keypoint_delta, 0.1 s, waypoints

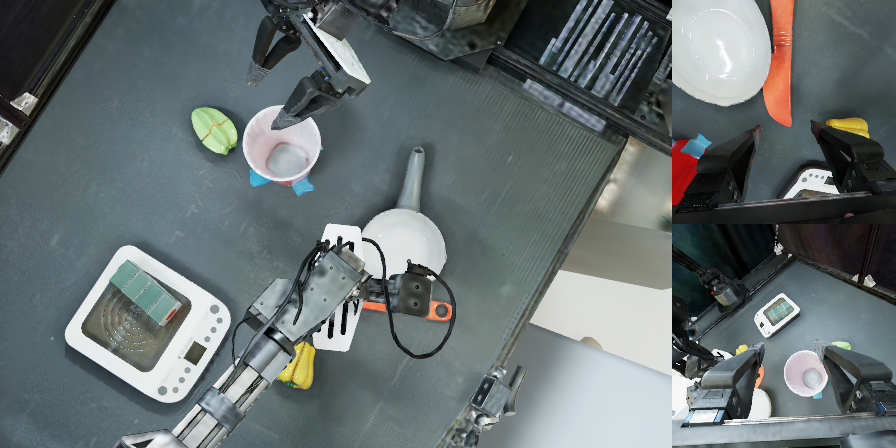R -75 903 288, -69 45 -56, -44 35 82, 63. L -7 1105 87, -1 100 -1, -10 -1 -100, 62. Camera 1156, 0 99 16, 100 0 0

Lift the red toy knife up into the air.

R500500500 L506497502500501503504499502
